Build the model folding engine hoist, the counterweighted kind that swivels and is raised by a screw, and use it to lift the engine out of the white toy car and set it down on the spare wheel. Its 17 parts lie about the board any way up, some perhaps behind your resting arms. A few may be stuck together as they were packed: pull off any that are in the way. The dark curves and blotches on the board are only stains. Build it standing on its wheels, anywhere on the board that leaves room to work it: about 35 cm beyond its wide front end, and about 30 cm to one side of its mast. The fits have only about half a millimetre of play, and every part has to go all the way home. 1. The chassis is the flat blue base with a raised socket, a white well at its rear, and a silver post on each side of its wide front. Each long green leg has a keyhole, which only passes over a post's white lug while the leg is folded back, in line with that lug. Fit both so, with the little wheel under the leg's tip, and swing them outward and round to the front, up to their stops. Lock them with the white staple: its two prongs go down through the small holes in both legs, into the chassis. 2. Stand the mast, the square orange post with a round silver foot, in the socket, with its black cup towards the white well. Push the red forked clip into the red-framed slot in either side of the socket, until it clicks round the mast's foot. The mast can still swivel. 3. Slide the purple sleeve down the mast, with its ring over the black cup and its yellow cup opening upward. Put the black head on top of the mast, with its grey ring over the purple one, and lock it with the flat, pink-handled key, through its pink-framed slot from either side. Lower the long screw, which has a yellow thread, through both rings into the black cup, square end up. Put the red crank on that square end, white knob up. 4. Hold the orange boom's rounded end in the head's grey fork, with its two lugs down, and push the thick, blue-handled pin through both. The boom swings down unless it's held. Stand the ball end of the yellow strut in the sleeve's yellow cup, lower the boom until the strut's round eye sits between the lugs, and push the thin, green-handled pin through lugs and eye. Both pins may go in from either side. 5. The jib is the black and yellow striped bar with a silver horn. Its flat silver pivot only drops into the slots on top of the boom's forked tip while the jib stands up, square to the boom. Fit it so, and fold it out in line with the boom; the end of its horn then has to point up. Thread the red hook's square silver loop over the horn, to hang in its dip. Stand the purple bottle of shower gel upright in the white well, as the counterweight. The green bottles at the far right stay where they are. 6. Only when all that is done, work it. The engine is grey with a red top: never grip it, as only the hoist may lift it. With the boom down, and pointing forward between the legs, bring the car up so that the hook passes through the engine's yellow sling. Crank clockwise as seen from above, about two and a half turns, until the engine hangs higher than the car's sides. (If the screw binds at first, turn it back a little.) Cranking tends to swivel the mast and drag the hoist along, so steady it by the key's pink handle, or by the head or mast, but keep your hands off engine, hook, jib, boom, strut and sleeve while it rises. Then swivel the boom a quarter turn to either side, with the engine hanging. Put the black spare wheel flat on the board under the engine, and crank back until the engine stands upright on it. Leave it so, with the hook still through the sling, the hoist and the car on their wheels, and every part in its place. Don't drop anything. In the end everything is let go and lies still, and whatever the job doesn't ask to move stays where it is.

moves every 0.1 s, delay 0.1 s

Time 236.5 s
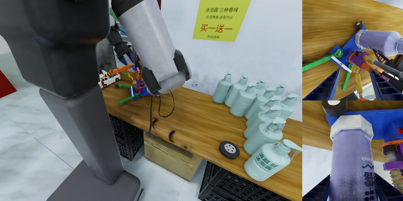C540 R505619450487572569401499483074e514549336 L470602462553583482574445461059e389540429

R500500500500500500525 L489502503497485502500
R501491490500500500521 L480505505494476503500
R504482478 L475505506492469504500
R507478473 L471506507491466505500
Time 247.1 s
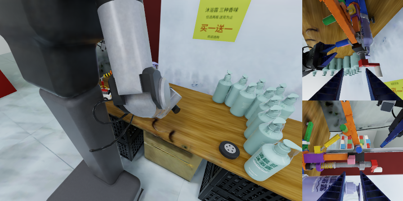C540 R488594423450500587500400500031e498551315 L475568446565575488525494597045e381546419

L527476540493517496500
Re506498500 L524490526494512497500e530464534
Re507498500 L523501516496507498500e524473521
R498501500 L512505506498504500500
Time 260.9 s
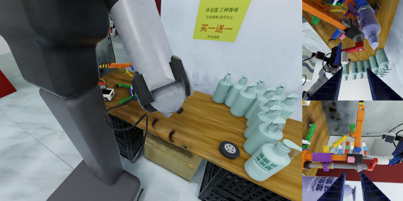C540 R486592418437504578485401492030e515545316 L477562447538589475570490571054e393522442

R479473490508475472500 L477500546523524519506e524448519
R477473494508475473500 L478500545523523519500e520452513
R476476497508475472500 L482501536518518515500
R475479498509475472500 L487500525513513510500
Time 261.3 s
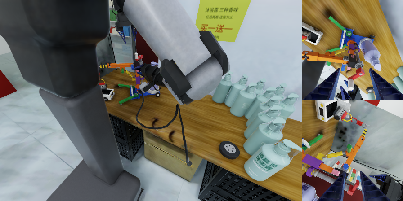C540 R478583414420528553452417471030e530534318 L468562465509599496591493540059e401505449

R474483501510475472505e529476528 L493501512506506505500
R475487503511475473505 L498500504e499486503
R475491508512475473505 Le497485504
R476497510512475473500 L499500503
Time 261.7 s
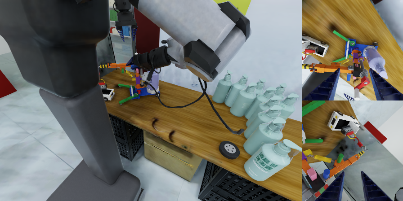C540 R468580415424559528439450438036e541524334 L467562467505600501594495535059e402500449

R476498513512474473500
R477498514510474473500
R478494516509473473500 Le498488502
R480493517507473473500 Le497486503
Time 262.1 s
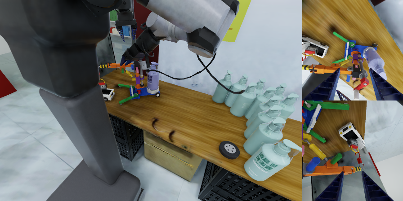C540 R461580420442580513452479415037e540518355 L467562467505600500594495535059e402498450

R482491520505473473500 L499499504
R485491521504474472500e460480572
R488490523503474472500e450476568
R488489522502474472500
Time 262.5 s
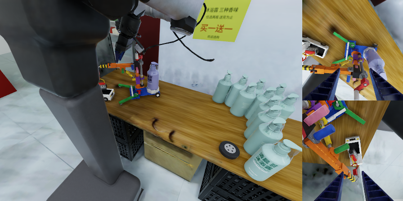C540 R454576429480598501489499401037e522508386 L467562468504600501594495535059e402495450

R491492524502476472500 Le498489502
R492496523502477473500 Le498488502
R497505517502484480500 L499499502
R499512512501490487500
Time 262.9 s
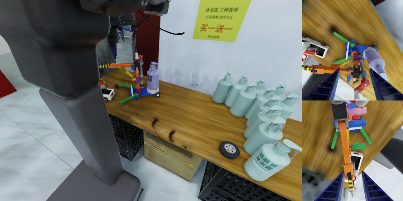C540 R450575436510599503516501401037e504500400 L467562468505600501594495535059e401494451

R502509506500496493500
R500502502e494494502
Re500494501
hold
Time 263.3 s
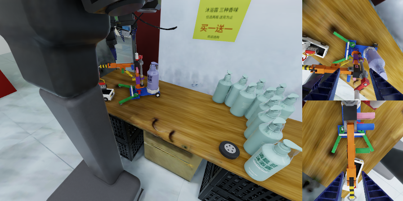C540 R451578437516599503520500402037e498499402 L467562468505600501594495535059e401493451

hold
hold
hold
R498509501
R496517502
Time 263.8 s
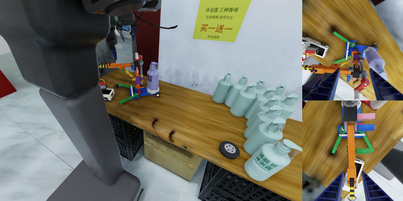C540 R451579438516599504519500402037e497500402 L467562468505600501594495535059e401493451

R498525500
R501529500
R502524499
R502518499
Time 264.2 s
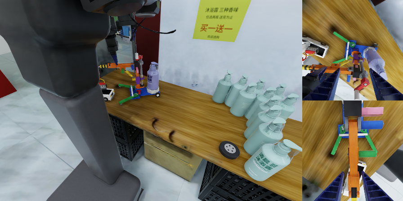C540 R451588438516599503519500402037e496503402 L467562468505600501594495535059e401493451

R501509500
R500504499
R499501497500498500500
R500501495500497500500
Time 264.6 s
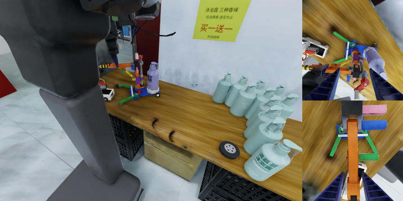C540 R451591438516599503520500402037e496505401 L467562468505600501594495535059e401493451

R501501491500494500500
R503501489500493500500
R504501484500490500500e514494498
R506501481500487500500e516494497
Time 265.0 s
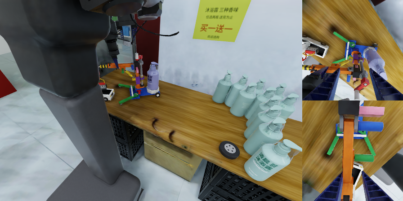C540 R452591434515599506529501404037e500504400 L467562468505600501594495535059e401493451

R508500479499484500500
R509500478499482500500
R512501478499479500500
R514502478499477500500
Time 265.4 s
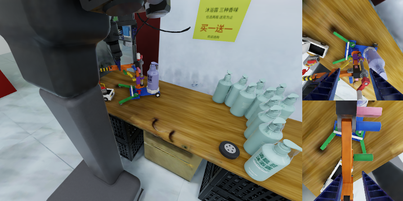C540 R456590427513599509553500415038e508502398 L467562468505600501594495535059e401493451

R517501479500475500500
R521501478500473500500
R524501479499473499500
R525502482499473499500e529499482
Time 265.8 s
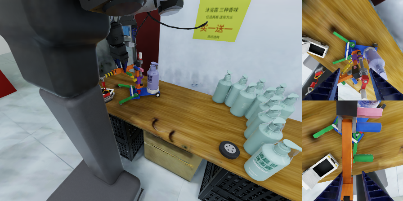C540 R466590419509599514584500446038e520499393 L467562468505600501594495535059e401493451

R526502485500473500500e530499479
R527501487499474500500
R526501490499475500500
R525501494500477500500
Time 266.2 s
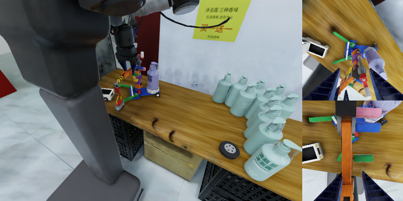C540 R475591415503599516598501478038e529497386 L467562468505600501594495535059e401493451

R523500497500480500500
R521501497500482499500
R518501499500485499500e512498487
R516501499499487499500e510500488
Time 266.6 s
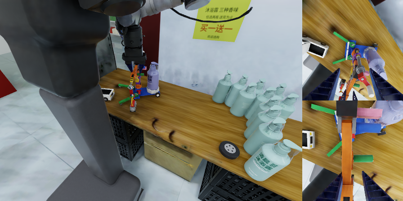C540 R483591415499598517600500506038e536493380 L467562468505600501594495535059e401493451

R512501500499491500500
R510501501500493500500
R508501501500495500500
R506501501500497500500
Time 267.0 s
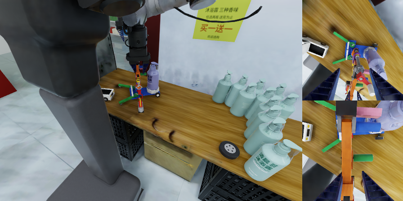C540 R487591416496599517598501519038e538493377 L467562468505600501594495535059e401493451

R504501501
R502501500
hold
hold
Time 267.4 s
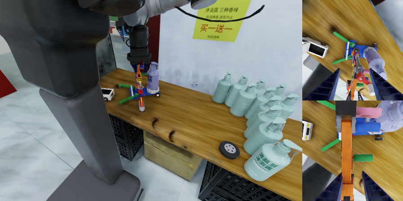C540 R487591416496599517598501520038e539493377 L467562468505600501594495535059e401493451

hold
hold
hold
hold
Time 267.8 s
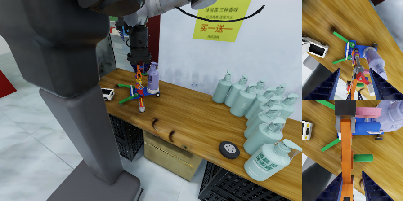C540 R488591416496599517598501519038e539493377 L467562468505600501594495535059e401493451

hold
hold
hold
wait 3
R501488498
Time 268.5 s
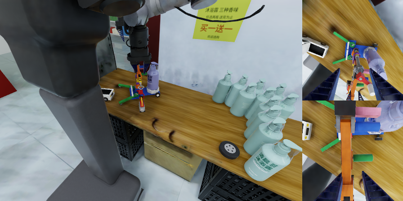C540 R488591416496599517598501519038e539492376 L467562468505600501594495535059e401493451

R501476496
R501471496
R500474497
R514484486500499499500
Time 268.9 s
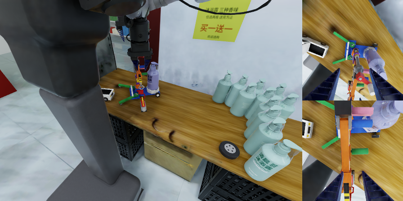C540 R490582414497599516598500518038e542487372 L467562468505600501594495535059e401493451

R528492476499499498500
R541507466498499497504
R547518461498499498500e521505450
R549524457496500497515e517507449
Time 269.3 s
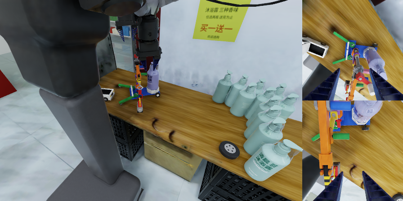C540 R507584402501599515598496520041e548484360 L467562468505600501594495535059e401493451

R547524460496500497513
R546524461494498495519
R549525458492499493513
R548526459490498492519
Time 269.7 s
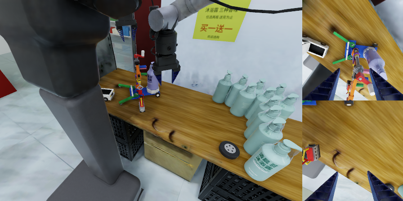C540 R527593386509599507597489523065e552485345 L467562468505600501594495535059e401493451

R548526458488497491513
R548526458486495490521
R547526458484494490515e500521497
R546527458485491492519e499523494
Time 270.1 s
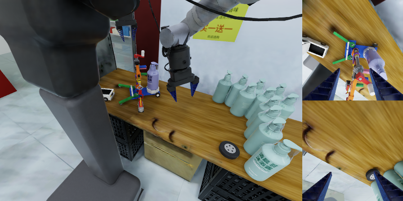C540 R551605367526596487591480536094e552490342 L467562468505600501594495535059e401493451

R546527460486489494512
R546528459486487497506
R546529459487485499500
R547529459487484500500e497521487
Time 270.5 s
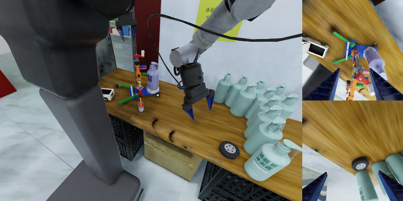C540 R569615353534591476582484555102e552498340 L467562468505600501594495535059e401493451

R546530459487483502500e496525486
R542532463490485503500
R541532465491486502500
R530527474493491501500
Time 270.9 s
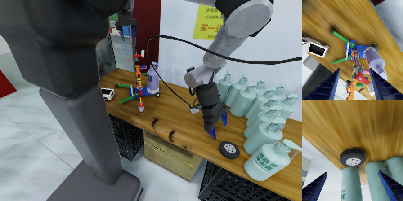C540 R587628337538588470566498575102e550507337 L467562468505600501594495535059e401493451

R520522482496495500500
R508513494e494515495
R501505498e497507494
R498502503
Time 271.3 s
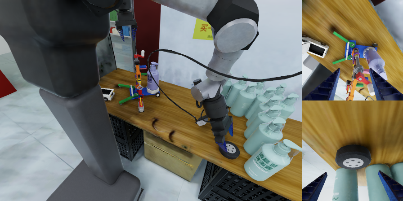C540 R592634332539586468562501578102e548513337 L467562468505600501594495535059e401493451

R499501503
R498501503
R498501503
R498501502
R498501502
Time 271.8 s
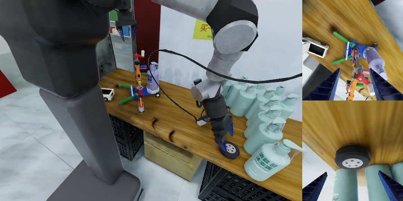C540 R592634333539586468562500578102e547513336 L467562468505600501594495535059e401493451

R498500501
R499500501
hold
hold
hold
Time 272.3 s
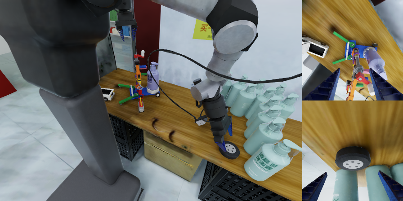C540 R592634333539587468562501578102e547515337 L467562468505600501594495535059e401493451

R503508498
R506515497
R508521493500501499500
R511522491
R509518491
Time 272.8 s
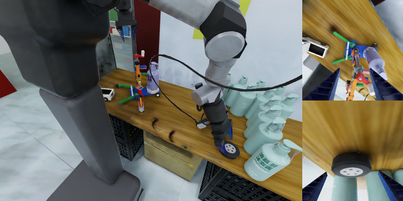C540 R595642331539587469563500578102e544521338 L467562468505600501594495535059e401493451

R508512493
R505505496500500500460
R502501498500500500460
R501500499500500500460
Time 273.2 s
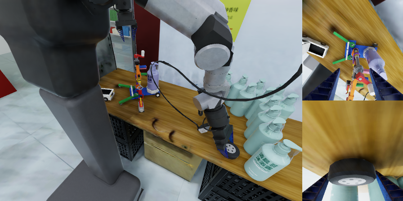C540 R596645330539587469563500578084e541526339 L467562468505600501594495535059e401493451

R501500499500500500460
R500500499500500500460
R500500500500500500460
hold
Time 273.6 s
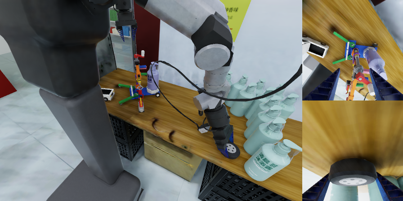C540 R596644329539586468564500577084e542524339 L467562468505600501594495535059e401493451

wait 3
R493492503500505500490
R485484506499510500490
R467481518500521500490
R450483525500531500490
R441486533501535500490
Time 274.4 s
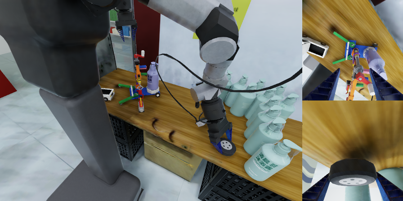C540 R584638333528586457584500555084e543521343 L467562468505600501594495535059e401493451

R440488534501537500490
R440494536501536499490
R442498537500535498490
R442503538501534498490e482519518
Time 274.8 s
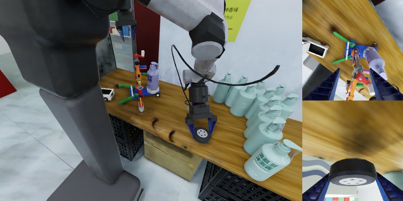C540 R558635346503586448600499503084e540524351 L467562468505600501594495535059e401493451

R444505539501534498490e481519515
R441508536501534499490
R442508536501533499490
R442506536501533500490
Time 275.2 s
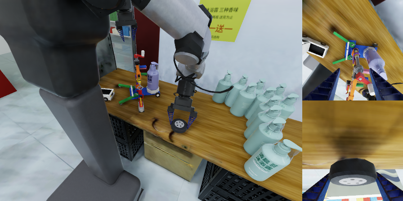C540 R531638363478587456586496449084e532531357 L467562468505600501594495535059e401493451

R442505536501532500490
R441505536502532501490
R438505536502531502490
R443505533502529502490
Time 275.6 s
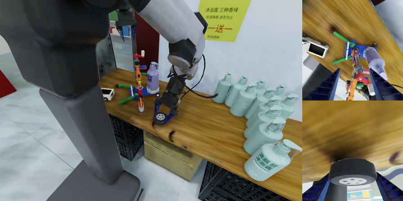C540 R507640378460587472553497415084e529534356 L467562468505600501594495535059e401493451

R446506531502526502490e492514483
R464509520502517502490e488515489
R477511512502509502490
R493508504500504500490
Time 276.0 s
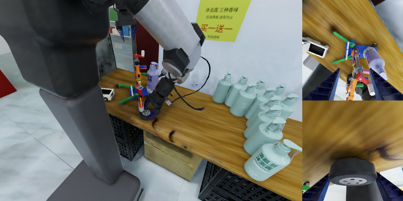C540 R494644385454587484533500406084e527538353 L467562468505600501594495535059e401493451

R498503500
hold
hold
hold
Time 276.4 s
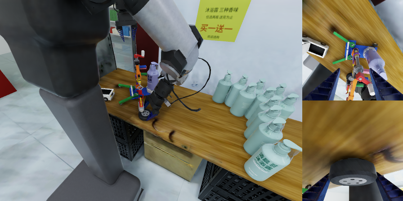C540 R494645385454587484532499405084e526539353 L467562468505600501594495535059e401493451

R497500501
R494500500
R494500500
R494500499
R497501499
R498501499
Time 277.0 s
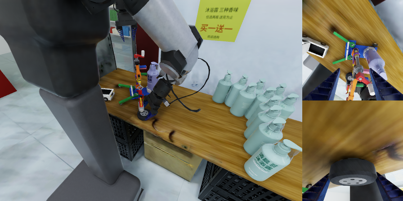C540 R492644385453587484532500405084e525539353 L467562468505600501594495535059e401493451

hold
hold
R500500499500500500518 L503496496494501497500
R500500499500500500518 L507491492487501493500
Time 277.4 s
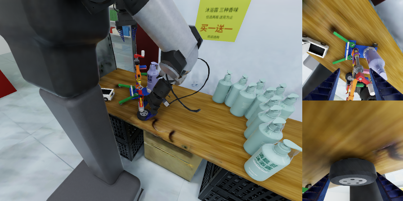C540 R492645385453587484532500405085e526539352 L467561467506600498594495534059e401493451

R505490501500500500515 L511485488478501487500
R511481503 L513482484471501484500
R512478505 L514482485469500483500
R510478509501501500500 L515483484470499482500
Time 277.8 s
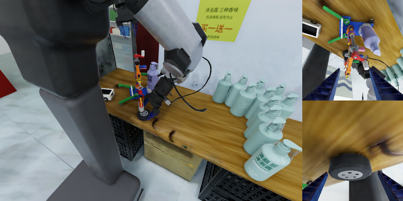C540 R495639385454587483532499405100e530536350 L473554460527588462593486534059e405495449

R510470518503507499491 L512487487475498485500
R511462526505512499491 L509491489480498487500
R509454536507518498482 L509491491484498489500
R508450541508523497487 L506493492488496491500e506505497
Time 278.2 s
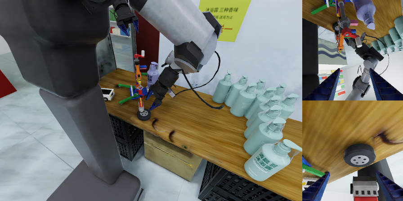C540 R499625395454589496514503401086e536530345 L477549455544566439589478541059e414496446

R504468526506513498493e510490483 L503496495494498495500
R499490507503502500500e500501493 L500500497
R497500499
hold
